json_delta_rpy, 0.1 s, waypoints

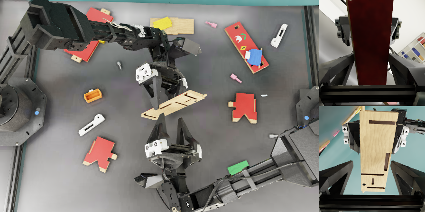R -37 -2 113, 98 14 -14, 0 73 69, 61. L 8 14 107, -98 -14 12, -1 70 71, 53. Camera -173 14 812, 25 2 -97, 3 -100 -1

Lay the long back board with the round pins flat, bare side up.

{"right": {"position": {"x": 11.1, "y": -0.2, "z": 10.7}, "rotation": {"roll": 1.6, "pitch": -0.7, "yaw": -0.7}}, "left": {"position": {"x": 0.0, "y": 0.1, "z": 0.5}, "rotation": {"roll": -0.1, "pitch": 0.1, "yaw": 0.1}, "grip": 0.20}}
